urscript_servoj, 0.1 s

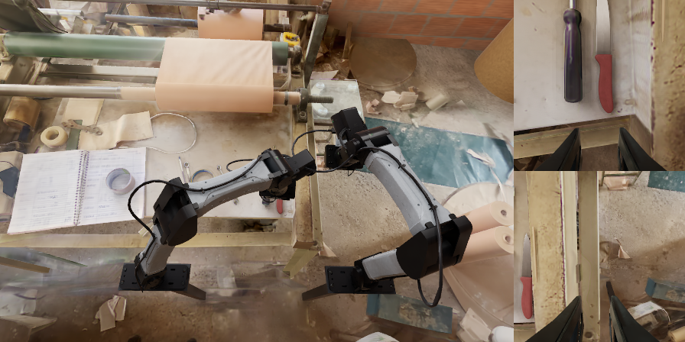R joints 19 87 81 -66 7 19, 318 -231 192, 34 -1 -94, -2 -100 1, 23. L joints -60 121 109 -69 -8 -54, 244 -56 124, 21 -7 -98, -10 -99 5, 30. Camera -102 19 927, 46 -1 -89, 1 -100 2
servoj([0.3356, 1.5134, 1.4097, -1.1481, 0.1244, 0.3360]) # right
rq_move(194) # right
servoj([-1.0537, 2.1036, 1.9093, -1.2049, -0.1466, -0.9427]) # left
rq_move(177) # left

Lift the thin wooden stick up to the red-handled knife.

halt
